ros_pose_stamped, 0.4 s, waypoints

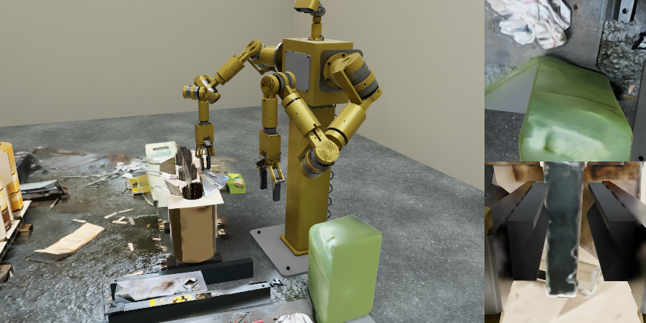R 387 -264 401, 0 0 -100, 99 14 0, 21. L 359 476 558, -2 1 -100, 1 -100 -1, 91. Camera 896 1678 1161, -32 -88 -34, -94 34 0
right_pose: {position: {x: 0.3872, y: -0.2637, z: 0.4009}, orientation: {x: 0.655, y: 0.756, z: 0.001, w: 0.002}}
right_gripper: {position: 0.0214}
left_pose: {position: {x: 0.3594, y: 0.4758, z: 0.5580}, orientation: {x: -1.000, y: -0.005, z: 0.010, w: 0.006}}
left_gripper: {position: 0.0909}

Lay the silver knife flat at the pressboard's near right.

right_pose: {position: {x: 0.3865, y: -0.2658, z: 0.4068}, orientation: {x: 0.653, y: 0.757, z: 0.000, w: 0.001}}
right_gripper: {position: 0.0000}
left_pose: {position: {x: 0.3590, y: 0.4739, z: 0.5570}, orientation: {x: -1.000, y: -0.005, z: 0.010, w: 0.005}}
